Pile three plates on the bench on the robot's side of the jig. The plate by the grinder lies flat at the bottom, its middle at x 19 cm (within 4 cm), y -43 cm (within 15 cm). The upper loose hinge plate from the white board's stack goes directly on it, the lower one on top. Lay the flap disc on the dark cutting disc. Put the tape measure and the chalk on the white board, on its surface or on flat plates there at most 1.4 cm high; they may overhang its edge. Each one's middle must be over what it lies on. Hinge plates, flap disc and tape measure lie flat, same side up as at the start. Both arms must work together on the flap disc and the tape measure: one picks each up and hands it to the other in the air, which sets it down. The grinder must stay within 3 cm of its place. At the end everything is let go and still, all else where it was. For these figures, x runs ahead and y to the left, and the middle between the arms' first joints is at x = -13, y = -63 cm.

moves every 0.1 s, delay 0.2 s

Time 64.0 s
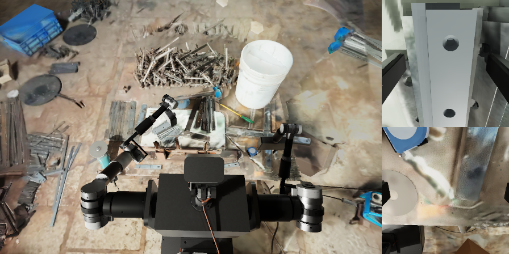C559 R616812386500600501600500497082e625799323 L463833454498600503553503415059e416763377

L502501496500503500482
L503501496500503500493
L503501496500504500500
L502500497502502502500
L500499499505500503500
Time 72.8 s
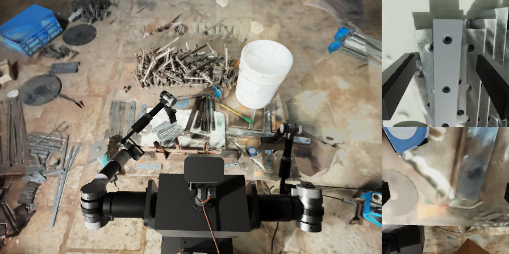C559 R616812386500600501600500497082e625799323 L466823454503600505545503411044e412760379

hold
hold
L500508501
L500517501499501500500
L499521500
L500520500
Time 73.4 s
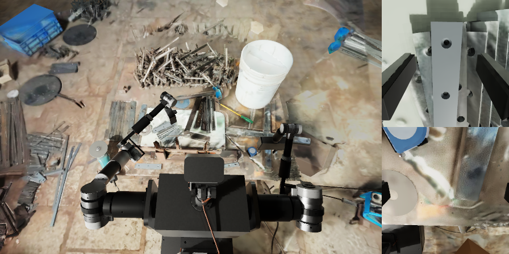C559 R616812386500600501600500497082e625799323 L466827454503600505545503411044e413761378

L501515500
L501510500
L500507500
L500506500
L501504500500500500460
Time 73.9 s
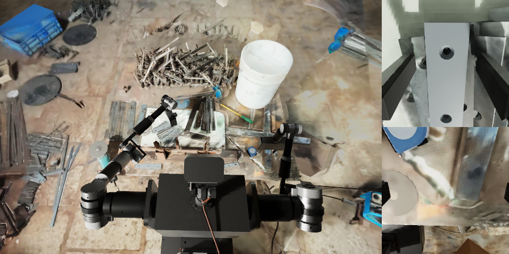C559 R616812386500600501600500497082e625799323 L466834455503600505545503411044e414762377

L500501500500500500460
L499500500500500500472
L500501500500500500472
L500501500500500500472
hold
